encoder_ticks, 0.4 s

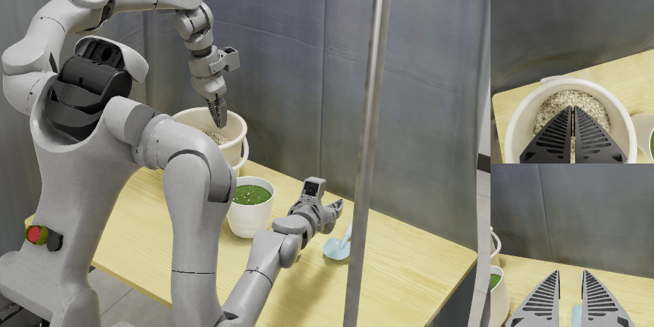R joints -83 -16 2 -134 14 -31 2, 526 -199 146, 92 19 -34, 20 -98 0, 44. L joints -51 32 114 -60 -121 66 14, 645 210 175, 22 -7 -97, -33 -95 -1, 3. Camera -898 -911 1289, 69 47 -55, 56 -83 0
1108,1864,2070,521,2208,1700,2074,44,1463,2414,3347,1360,672,2796,2208,3

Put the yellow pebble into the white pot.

1108,1864,2070,521,2208,1700,2074,45,1402,2462,3354,1156,350,2699,2507,0
